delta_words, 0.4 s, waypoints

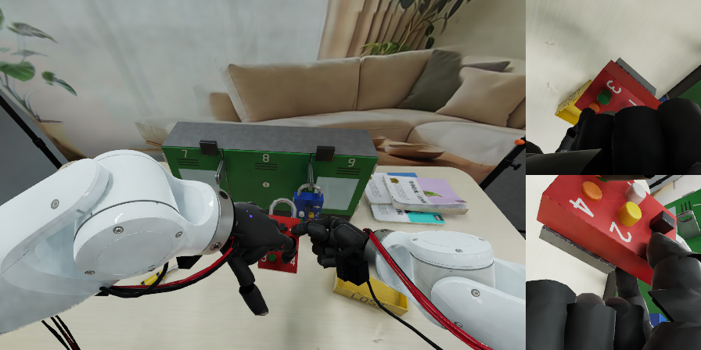R 57 397 246, -89 -12 43, -1 -95 -30, 21, tips -4 -136 189, -3 -165 188, -20 -127 109, -5 -129 101, 11 -124 92. L -15 374 152, 17 88 -45, 38 36 85, 93, tips -62 75 188, -55 183 194, -34 122 110, -15 126 104, -3 128 97. Camera 613, -1 70 71, 100 1 0

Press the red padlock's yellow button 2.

R right 0 close 21t500499500i500500500 L right 4 up 7 away 29 tipaway 0 open 1t501500500i501499500
